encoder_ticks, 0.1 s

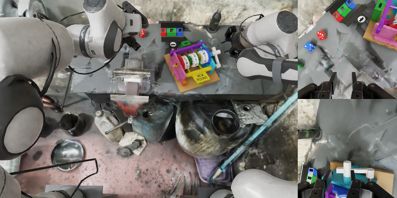R joints -62 34 54 -123 -42 163 89, 664 -345 150, 42 14 -89, -84 -32 -45, 38. L joints -7 19 -13 -118 -8 158 35, 644 70 180, 31 -23 -92, -72 -70 -6, 32. Camera 72 -2 922, 39 0 -92, 2 -100 1
1346,2436,2666,653,1567,3900,3062,38,1973,2268,1903,704,1955,3846,2442,32

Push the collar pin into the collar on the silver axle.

1346,2436,2666,653,1567,3900,3062,38,2012,2258,1900,673,1912,3896,2460,31
